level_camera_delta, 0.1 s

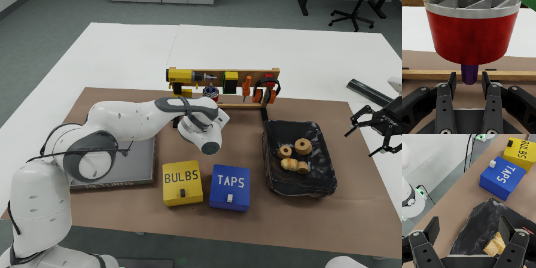R 462 523 330, -62 71 -34, -49 0 87, 78. L 37 766 717, 3 35 93, 100 -1 -2, 40. Camera 866, -1 81 58, 100 1 0

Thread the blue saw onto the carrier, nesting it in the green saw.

R500500500500500500500 L499493498500501501499
